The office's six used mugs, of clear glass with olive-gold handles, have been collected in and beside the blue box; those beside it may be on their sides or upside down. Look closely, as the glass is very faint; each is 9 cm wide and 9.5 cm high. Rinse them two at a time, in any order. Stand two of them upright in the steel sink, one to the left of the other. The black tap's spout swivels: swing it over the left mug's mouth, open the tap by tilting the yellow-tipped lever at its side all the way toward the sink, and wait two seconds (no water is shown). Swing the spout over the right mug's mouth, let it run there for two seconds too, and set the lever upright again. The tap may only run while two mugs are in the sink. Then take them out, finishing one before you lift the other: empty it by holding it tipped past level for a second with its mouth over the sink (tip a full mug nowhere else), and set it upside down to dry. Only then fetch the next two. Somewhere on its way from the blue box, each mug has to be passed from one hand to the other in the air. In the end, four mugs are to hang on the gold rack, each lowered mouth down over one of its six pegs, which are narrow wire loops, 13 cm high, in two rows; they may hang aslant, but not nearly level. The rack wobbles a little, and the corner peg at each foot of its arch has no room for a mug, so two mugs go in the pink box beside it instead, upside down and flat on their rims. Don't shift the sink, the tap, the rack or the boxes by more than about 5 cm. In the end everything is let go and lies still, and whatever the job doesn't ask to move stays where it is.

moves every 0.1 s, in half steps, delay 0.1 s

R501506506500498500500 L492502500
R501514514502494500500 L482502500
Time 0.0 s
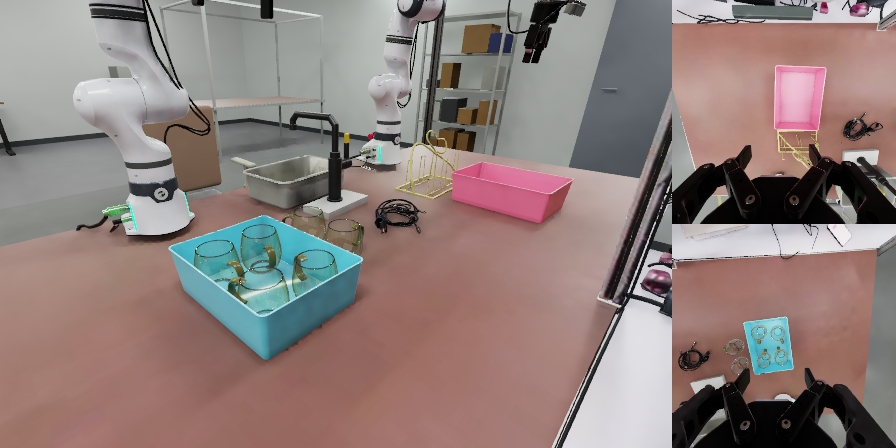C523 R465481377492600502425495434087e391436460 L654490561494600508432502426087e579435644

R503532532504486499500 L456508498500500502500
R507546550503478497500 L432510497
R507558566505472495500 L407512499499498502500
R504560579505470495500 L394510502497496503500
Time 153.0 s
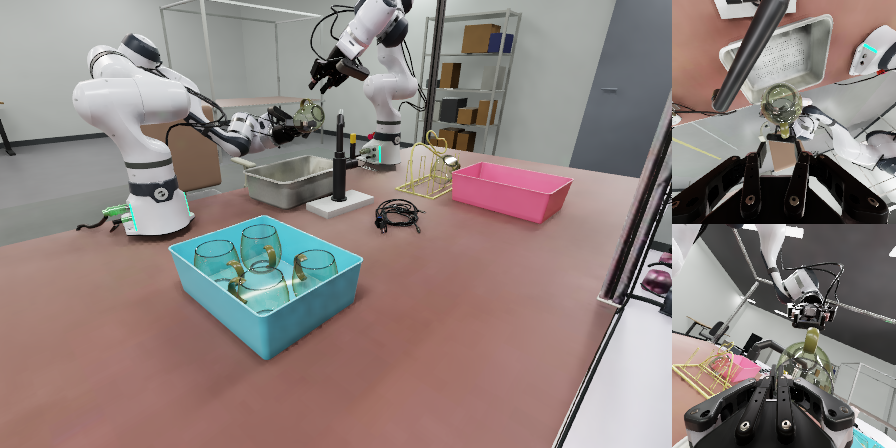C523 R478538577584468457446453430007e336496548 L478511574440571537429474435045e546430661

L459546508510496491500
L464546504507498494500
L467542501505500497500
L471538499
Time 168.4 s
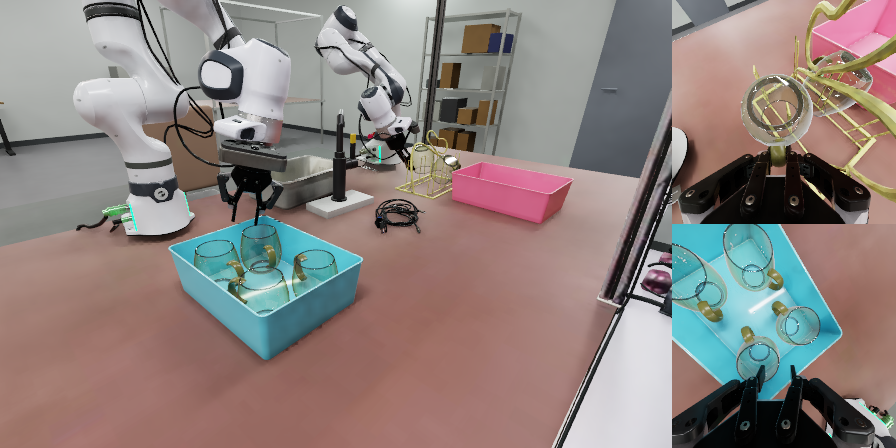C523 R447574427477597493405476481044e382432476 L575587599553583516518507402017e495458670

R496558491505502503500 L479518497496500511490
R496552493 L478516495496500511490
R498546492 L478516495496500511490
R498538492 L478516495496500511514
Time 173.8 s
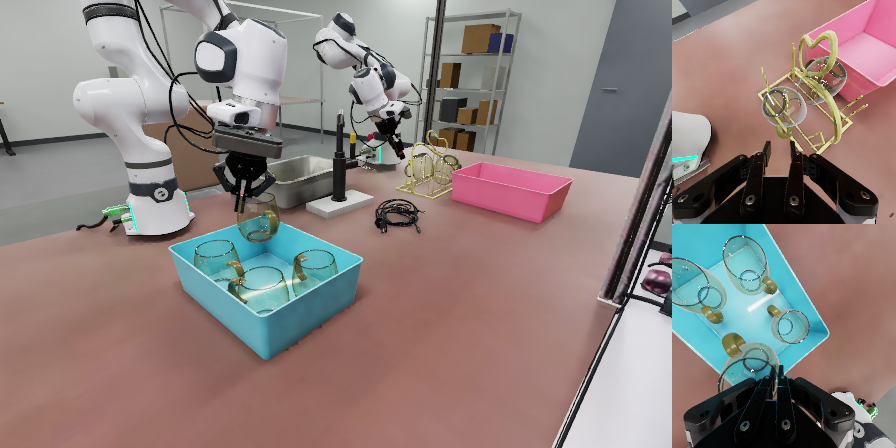C523 R445564425476597496405476481008e377432481 L564573596549586515518507402030e495463688

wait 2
R501492498
R502484500
R503458503500496500492
R504434509500494500492
R507418531498482500492
R512412553498472500492
R514426577498462500492
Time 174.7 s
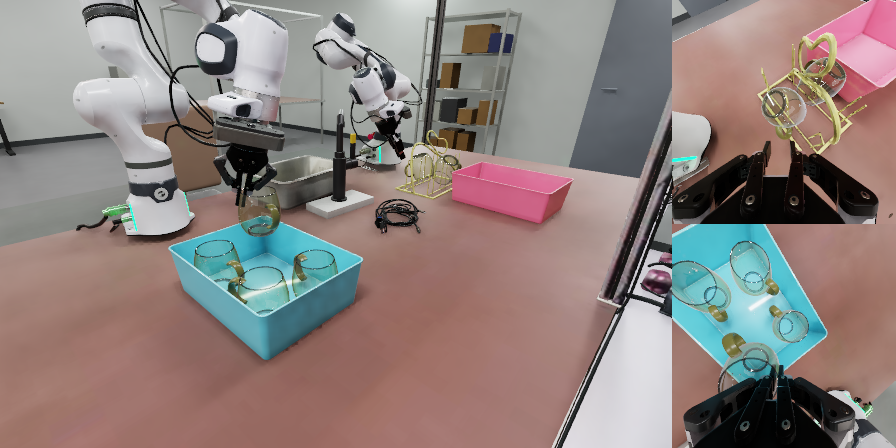C523 R447560427476597496406476477008e375432483 L564573596549586515518507402030e495463688

R515442591498456500492
R513460598498452500492
R509476599498452500492
R504484596498450500492
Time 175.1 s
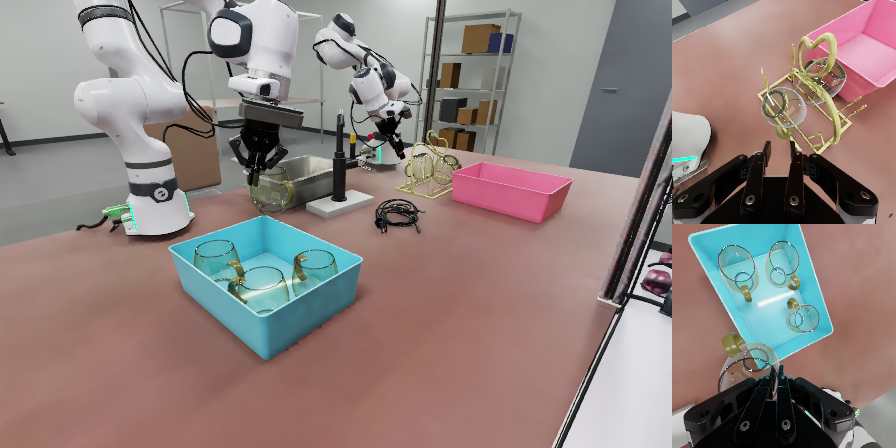C523 R452553441479597490414476454008e368433490 L564573596549586515518507402030e495463688

R503486594498450500492
R507484591498450500492
R511484590498450499492
R513484589497450497492
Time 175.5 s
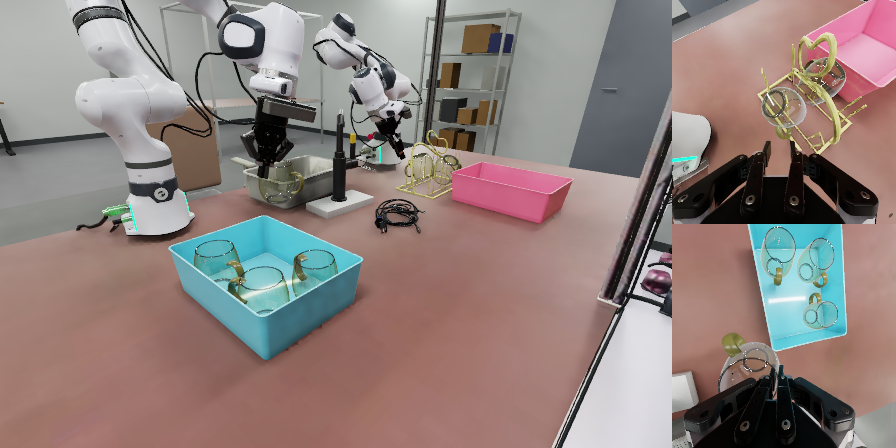C523 R454553455481597485429476434008e363434492 L564573596549586515518507402030e495463688

R513484589497450497492
R513486589497450497492
R515486589497450497492
R515486589499450496492
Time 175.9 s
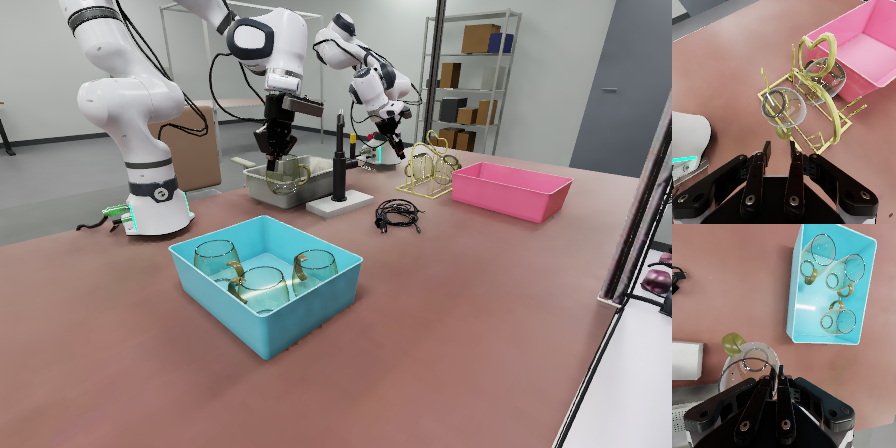C523 R458553469485597480447475419008e360434493 L564573596549586515518507402030e495463688

R517486589499450496492
R516484587499450496492
R518484588499450496492e483500488
R521482590500450498492e491500486
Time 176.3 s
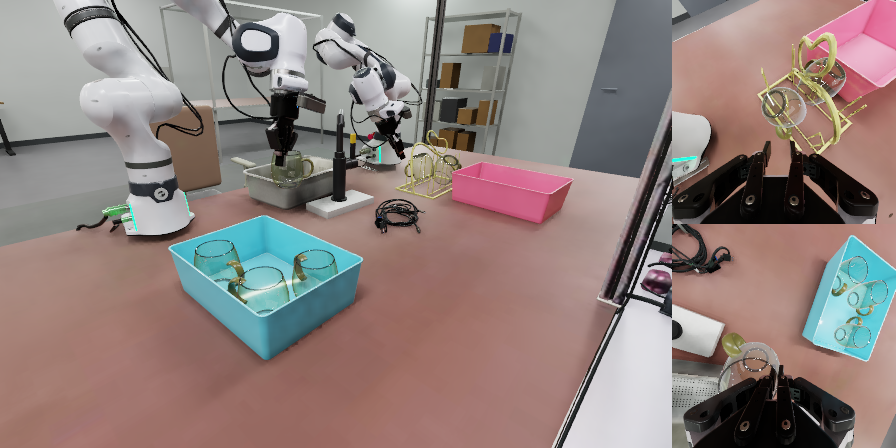C523 R460553481491597478467476409008e359434493 L564573596549586515518507402030e495463688

R523484591500450498492
R528484592498450499492
R530488592498450500492
R532490593499450502492
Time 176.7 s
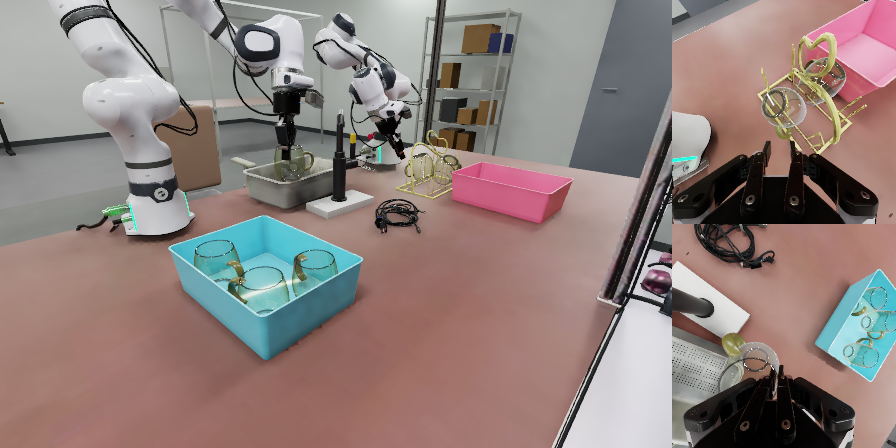C523 R462552495498597476490476403008e358435492 L564573596549586515518507402030e495463688

R534494595499450502492
R536494594499448502492
R538496594499448502492
R538496594496448501492
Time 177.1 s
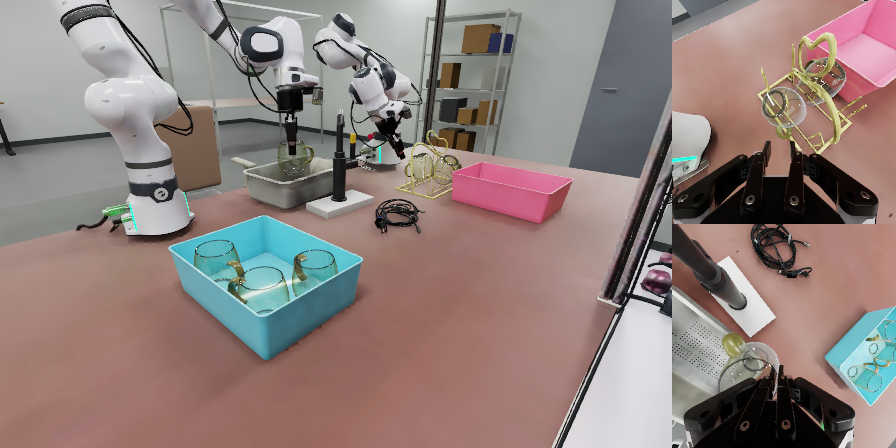C523 R466552509504597477514477404008e360434491 L564573596549586515518507402030e495463688

R538494594496448501492
R539494596496448501492
R537494596496448501492
R539494596496448501492
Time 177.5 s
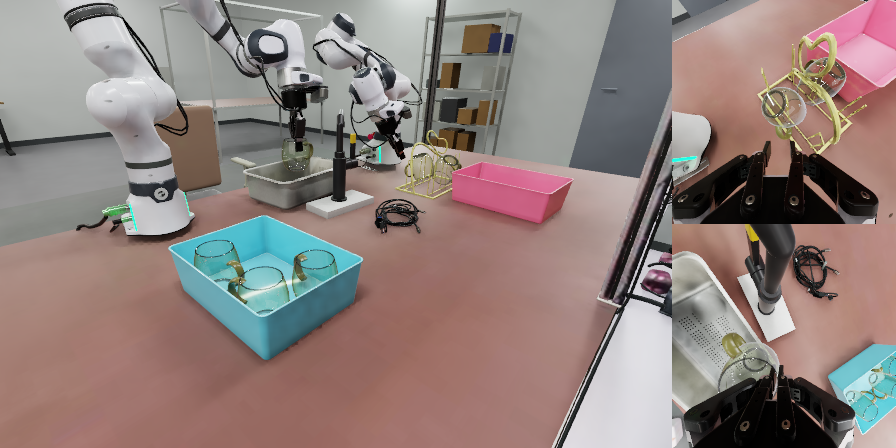C523 R469552522510597479537477410008e366433491 L564573596549586515518507402030e495463688

R537496598496448501492
R537496598498448500492
R538496600498448500492
R540496600498448500492
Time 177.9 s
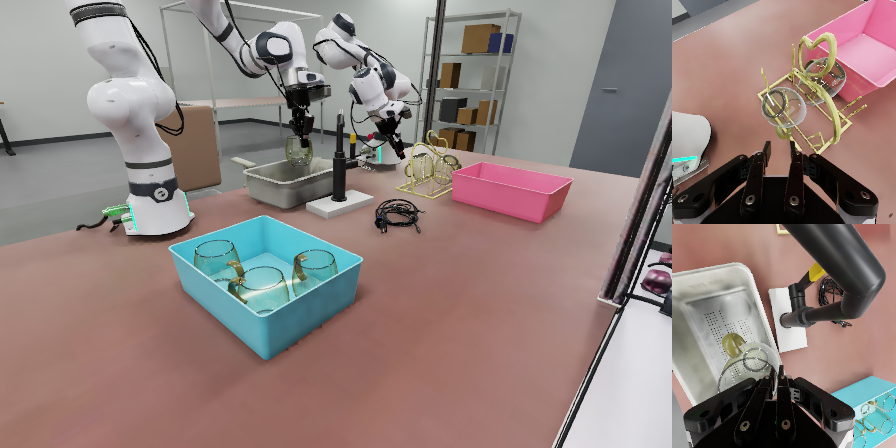C523 R473552536515597482559476422008e373433491 L564573596549586515518507402030e495463688

R540496600496448501492
R538498602496448501492
R539498604498448500492
R539508604498450500492
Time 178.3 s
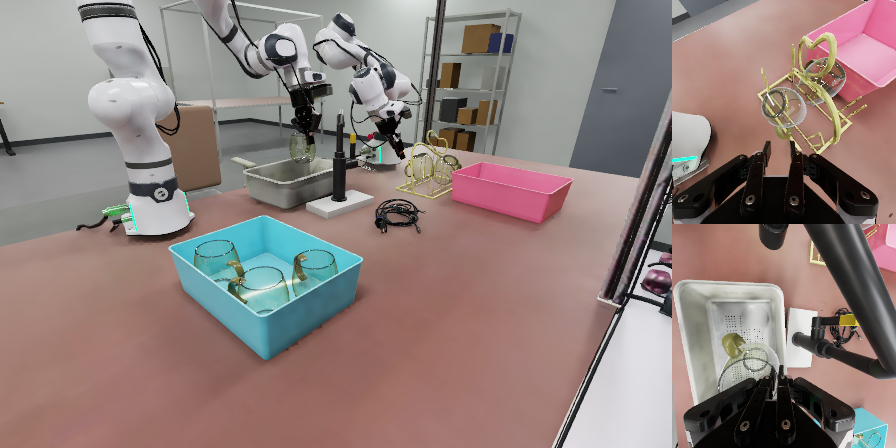C523 R476551549519597486576476440008e381433491 L564573596549586515518507402030e495463688

R538514602498450500492
R534534593498454500492
R532550585498460500492
R528570565498470500492
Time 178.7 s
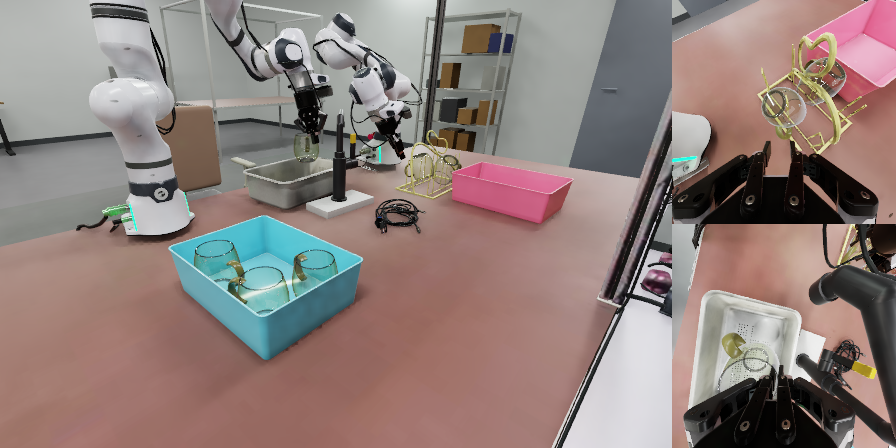C523 R480554562522597490588476459008e392435492 L564573596549586515518507402030e495463688

R522584548500478500492
R520590532500488500492
R517586521
R514566517
